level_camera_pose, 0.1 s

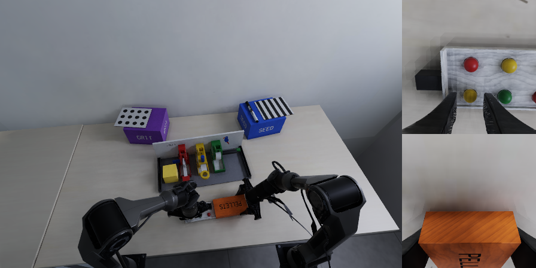R 141 857 294, -50 86 -7, 15 1 -99, 72. L -65 836 246, 0 100 0, 99 1 16, 27. Camera 874, -2 79 62, 100 3 0
R535714324450586493515501401072 L484709311500600500599501516027

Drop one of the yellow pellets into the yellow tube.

R535714324450587494511500401043 L483711311500600500599500515027
